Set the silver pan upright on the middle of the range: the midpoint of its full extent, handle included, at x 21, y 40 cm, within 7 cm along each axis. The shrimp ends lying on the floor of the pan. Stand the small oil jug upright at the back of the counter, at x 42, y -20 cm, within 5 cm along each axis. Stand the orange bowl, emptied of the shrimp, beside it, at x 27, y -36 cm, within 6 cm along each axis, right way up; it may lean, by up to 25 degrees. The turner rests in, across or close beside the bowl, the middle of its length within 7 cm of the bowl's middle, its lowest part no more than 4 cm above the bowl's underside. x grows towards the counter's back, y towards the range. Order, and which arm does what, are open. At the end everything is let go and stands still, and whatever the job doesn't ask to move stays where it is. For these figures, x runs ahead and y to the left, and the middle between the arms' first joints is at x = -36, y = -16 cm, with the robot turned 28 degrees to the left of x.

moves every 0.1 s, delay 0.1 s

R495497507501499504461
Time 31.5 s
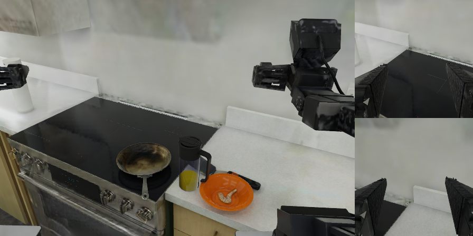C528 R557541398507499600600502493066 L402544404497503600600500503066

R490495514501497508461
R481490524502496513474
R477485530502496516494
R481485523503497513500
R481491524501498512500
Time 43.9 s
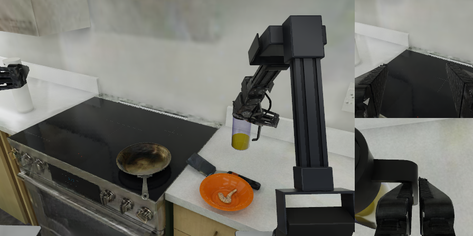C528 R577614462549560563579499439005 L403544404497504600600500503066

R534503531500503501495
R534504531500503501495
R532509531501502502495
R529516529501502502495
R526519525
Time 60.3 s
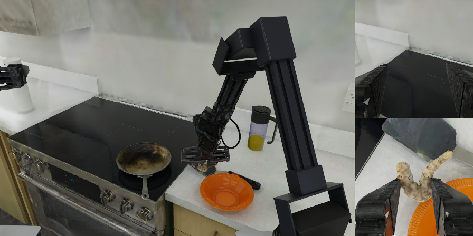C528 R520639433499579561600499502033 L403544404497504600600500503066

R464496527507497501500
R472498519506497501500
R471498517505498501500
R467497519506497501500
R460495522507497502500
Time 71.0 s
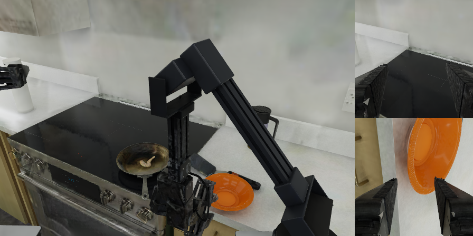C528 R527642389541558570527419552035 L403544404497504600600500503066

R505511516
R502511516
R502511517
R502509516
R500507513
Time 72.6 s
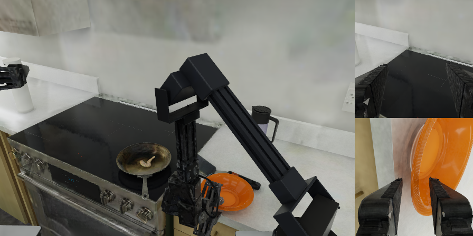C528 R533651398542559569526419552029 L403544404497504600600500503066

R498499505
R499499503
hold
hold
R498499501
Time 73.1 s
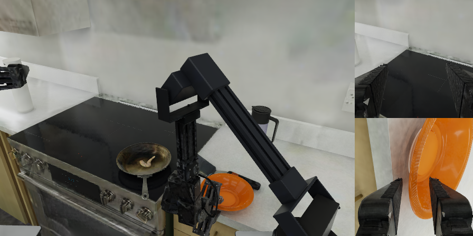C528 R533651399542558570527419552029 L403544404497504600600500503066

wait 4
R499500500500500500470
R499499500500500501470
R500500500500500500484
R500500499500500500492
R500500500500500500492
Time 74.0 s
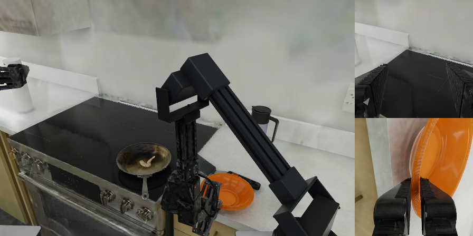C528 R533651399542558570528419551008 L403544404497504600600500503066

R500500500500500500492
R500486500
R500472500
R501456500
R502447498
R502463497
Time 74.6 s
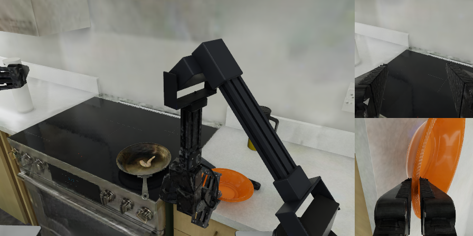C528 R532641400542558570528419551007 L403544404497504600600500503066

R502483497
R502497497
R503499497
R502499497
R501499498
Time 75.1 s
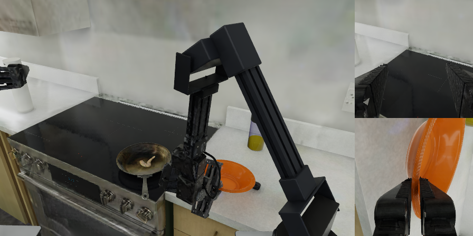C528 R532634400542558570529419550007 L403544404497504600600500503066

R501500498
hold
hold
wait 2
R511500505500501500493
R521501510500503500493
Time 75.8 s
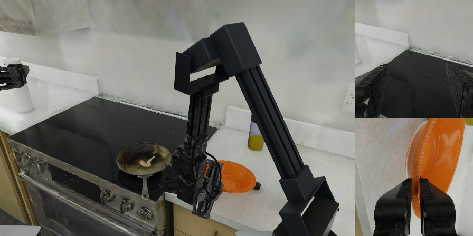C528 R532634399541558570528419551007 L403544404497504600600500503066

R534501516500507501493
R540501518500508501493
R538502517500508501493
R536502517501507501493
R537502518501507501493
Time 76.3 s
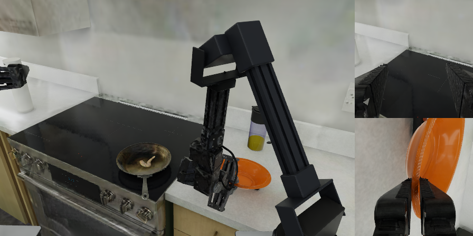C528 R546634405547559566531419549007 L403544404497504600600500503066

R539502519500508501493
R528503514500506501493
R527502516501505501493
R528501520501505500493
R537503522501507500493
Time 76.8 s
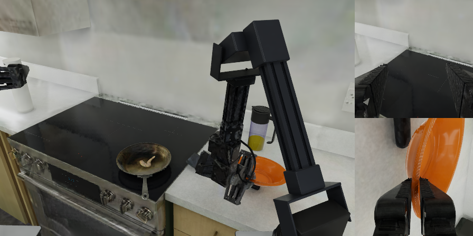C528 R560635410552559562536419547007 L403544404497504600600500503066

R529503516501506500493
R528504516500506500493
R531506518500506500493
R539507520499507500493
R531506514500506500493
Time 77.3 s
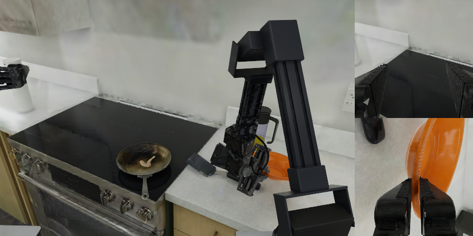C528 R573635417557559558540419543007 L403544404497504600600500503066

R528512514500506501493
R528517516500505501493
R530519517500505500493
R525515511500505500493
R515517508
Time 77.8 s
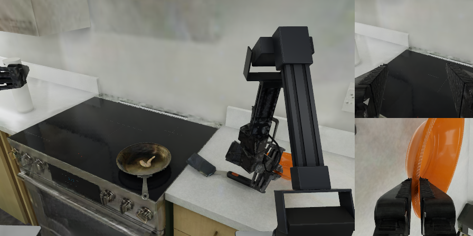C528 R585639421561559553544419540007 L403544404497504600600500503066

R508520506
R508521505
R508518505
R507515505
R506514503
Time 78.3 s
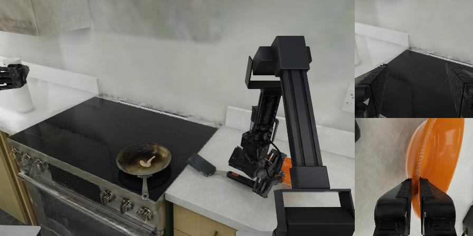C528 R587645423561559552544420540007 L403544404497504600600500503066

R505512503
R505512502
R505512502
R504513501
R504510500
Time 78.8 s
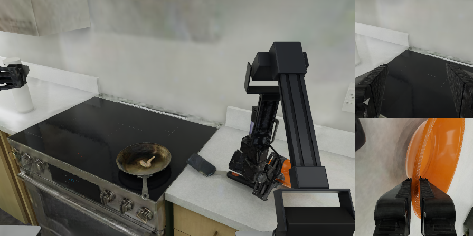C528 R588648424562558553543419539007 L403544404497504600600500503066

R504509499
R503509498
R503509498
R504509498499503501493
R504509498499503501493
R503507498
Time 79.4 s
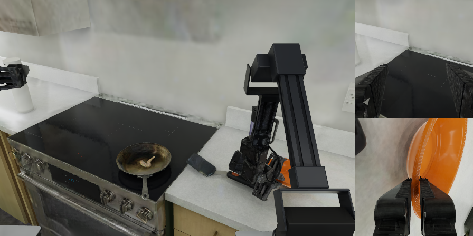C528 R588649424562558553543418538007 L403544404497504600600500503066

R502505497
R502503498
R502502498
R502501499
R502501498
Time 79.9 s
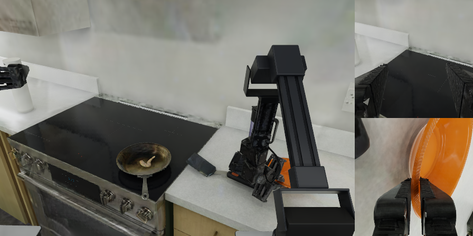C528 R588650424562558552544419539008 L403544404497504600600500503066

hold
hold
hold
hold
R500500500500500500520 L500500500500500500479
R500500500500500500520 L500500500500500500479
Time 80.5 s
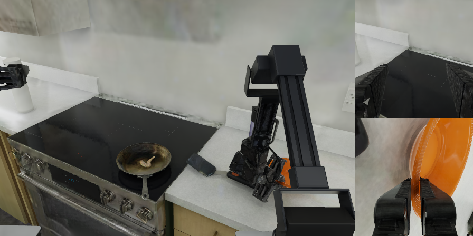C528 R589651424562559551544419539010 L403544404497504600600500503062

R500497502501499499515 L500500500500500500488
R498495504
R498496504
R498496503
R498497502
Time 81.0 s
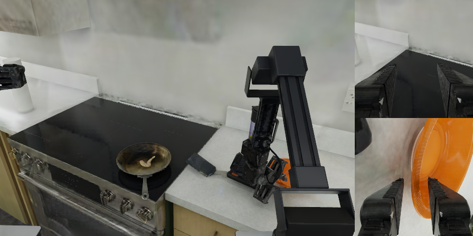C528 R589652423562559551545419539026 L403544404497504600600500503046

R491491497 L508500510500502497500
R485485491 L515502519499505493500
R480479492501499503500 L524502528498506491500
R479477495501499505500 L525501531498506490500
R482478497501499506500 L526502530498506490500
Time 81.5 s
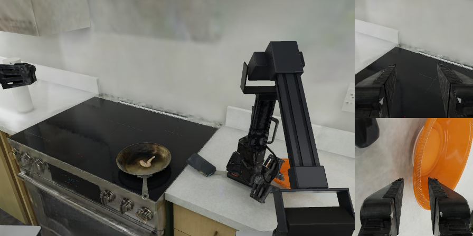C528 R585648421561560551545420540026 L408546410503506600600492498046

R483479501501498508500 L525504529498504491500
R484479506501497509500 L526507529498503492500
R484479508501497510500 L530508529498503492500
R489485506501498507500 L519504519499502495500
R490485508501497508500 L519506517498501496500
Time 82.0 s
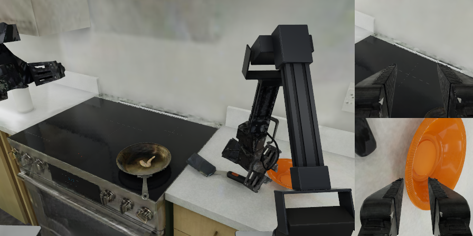C528 R578640422552566554553425540026 L420551422510511599598480492046

R489484511500496509500 L521510519497500495500
R487480514500495511500 L530515522497502495500
R493485510501496508500 L521508516499501497500
R493486510500496508500 L519510513498500497500
R491484513500495509500 L523515514497500497500
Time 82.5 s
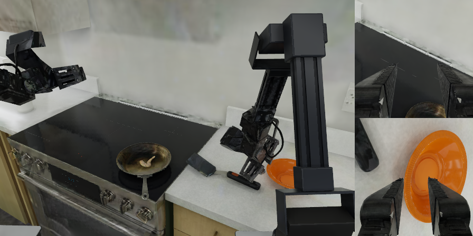C528 R573635426540572556560433543026 L430558429512517598596473493046

R488481515500494510500 L529519516496501497500
R493485513501496507500 L522511511
R492486514500495506500 L520512509498500499500
R491487515499494508500 L522517509497499500500
R489484518499493509500 L529521510497499500500
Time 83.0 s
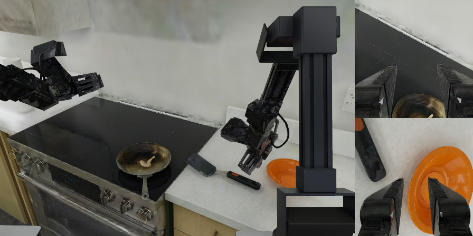C528 R568632428526578557565442550026 L439567434512523597595470496046

R493487514500495506500 L521513506
R493488514500495506500 L520514504498499500500
R491489514498494507500 L521517504497499500500
R490488515498493508500 L527524504497499501500
R494489513499495506500 L520514503
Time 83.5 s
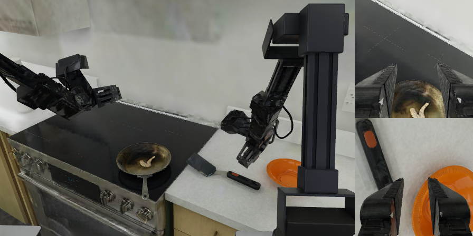C528 R564630432512583554566453558026 L449579436509530595596471500046

R495489512499495506500 L518515500498500501500
R494489512498493506500 L520519499497499501500
R494489513497492507500 L525526498496499502500
R496489512499494505500 L520515498
R497492510497495505500 L517516496499499502500
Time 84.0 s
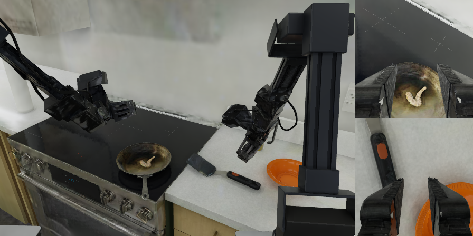C528 R560629434498587550565463566026 L458591435507536593597474503046

R496494510496494505500 L517520495498498503500
R496498508494493506500 L522526492497499504500
R498499506496495504500 L518515494
R499504504495495504500 L515516493498499503500
R498507504494494505500 L516521491498499504500
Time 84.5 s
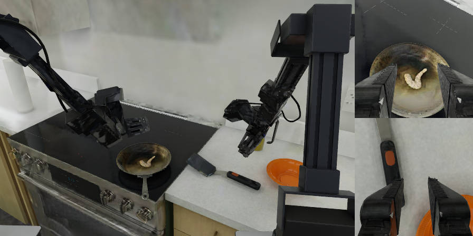C528 R558628435488589543562473574026 L464602432503541591598480507046

R499509504493493506500 L519526488498499505500
R499506504495495504500 L516515491499500503500
R501507503495495504500 L514516490499499503500
R501510502493494504500 L512520488498498504500
R501511502492494505500 L514524484498499506500
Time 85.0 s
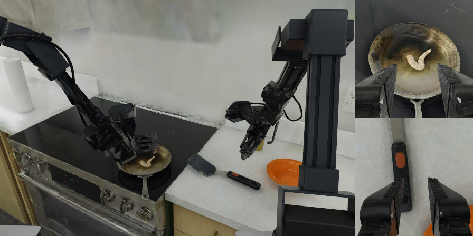C528 R557632435478592533557485580026 L469614428497545589599487510046

R501508502494495504500 L513515488499500504500
R501506502496497503500 L510511489499500503500
R502505502496497503500 L506510491499499503500
R502505501496497503500 L507508491500499503500
R502503503497497503500 L507506492
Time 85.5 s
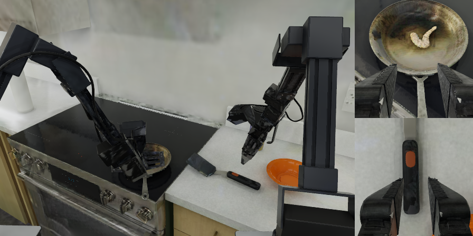C528 R556635434471593523553495585026 L472625422491548587599496512046

R502502503498498502500 L507503493500500501500
R502501503498498502500 L506501495500500501500
R503501503 L505500496
R502501504499498502500 L505500496501501501500
R503502503 L506499496
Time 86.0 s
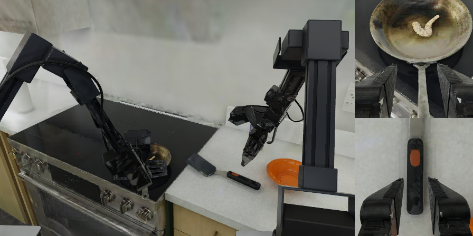C528 R556637433468593518551500586026 L472629419488548587599500513046

R502502503499498502500 L506499496500501501500
R503500504 L506496497
R503499504 L505494499
R502499504 L504493500
R502499505 L504492500
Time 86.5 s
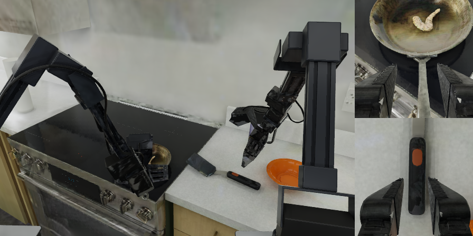C528 R556638433467593516550503587026 L473631418488549586599502513046

R502498505 L505492500
R502498504 L504493500
L504492501
L503493501
L503492502
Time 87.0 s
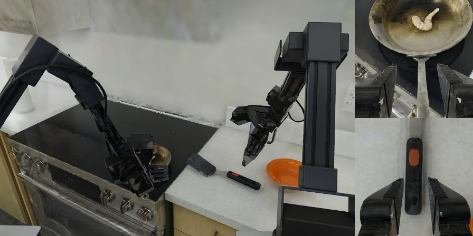C528 R557637434466593517549502587026 L473631417488549587599502513046

L502495501
L500498500
hold
hold
hold
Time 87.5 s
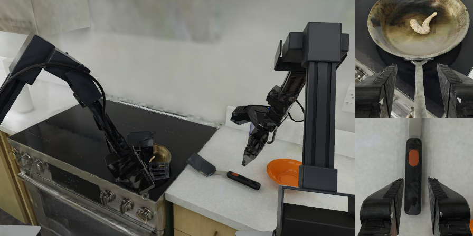C528 R557637434466593517549502587026 L474629418489548587599501513046

hold
R497509500500501500521 L499509504
R495517501500502499521 L499518507
R491524502500503499512 L498529511
R489526502 L496533514
R489523502500501500500 L493531515
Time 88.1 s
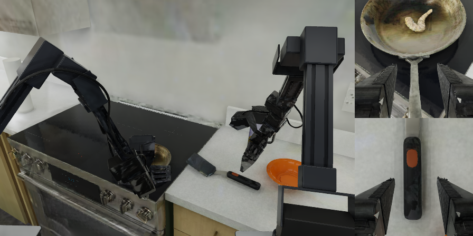C528 R556643434467593518552502585047 L475634419490548587599500511046

R490518503 L494527512
R491515502 L494524510
R492513502 L495521508
R493510502500500500500 L494519507
R494507502 L495514506
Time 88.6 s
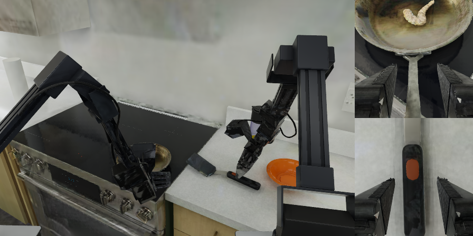C528 R554651435467593518553502585047 L475642423490548587599501511046

R494506502 L495514506
R494507502 L495514505
R493507501 L494515505
R494507501 L494515505
R493504501 L494511504
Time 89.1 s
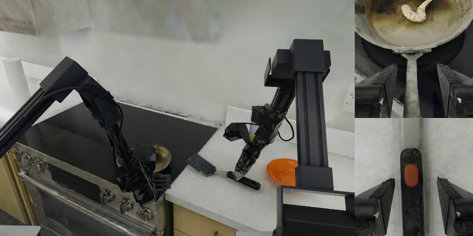C528 R553654436467593518554503584047 L475645425490548587599501511046

R495501501 L494510503
R496500500 L495507502
R497500500 L494507502
R497500500 L494507502
R497500500 L495506502
R497500499 L495505502
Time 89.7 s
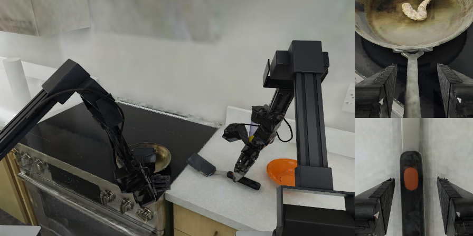C528 R552655436467593518554502584047 L474647426490548587599501511046

R497500500 L498503500
hold
hold
hold
hold
R501500499500500500460 L500500500501499500460
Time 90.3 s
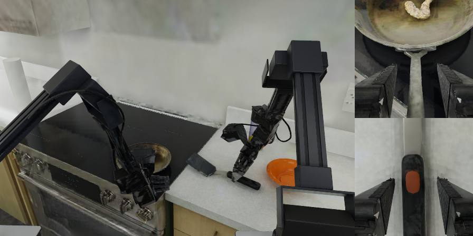C528 R552655436467593518553502585047 L474648426489548587599501512046

R501500500500501500460 L499500500501499500460
R501500499500500500466 L500501500500500500468
R500500499500500500476 L501500500500500500487
R500500499500500500475 L500501499500501500486
R500500499500500500475 L500500500500500500486
